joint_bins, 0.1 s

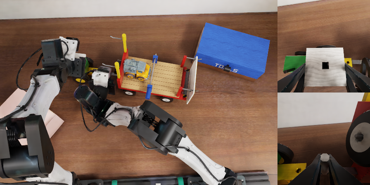R joints 56 148 96 26 68 24, 446 133 63, 96 -23 -18, -23 -97 0, 14. L joints 3 101 65 -15 8 11, 458 248 120, 63 -12 -77, -18 -98 0, 61. Camera 23 28 898, 36 -2 -93, -4 -100 0

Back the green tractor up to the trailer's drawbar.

128 128 128 128 128 128 22 128 128 128 128 128 128 143
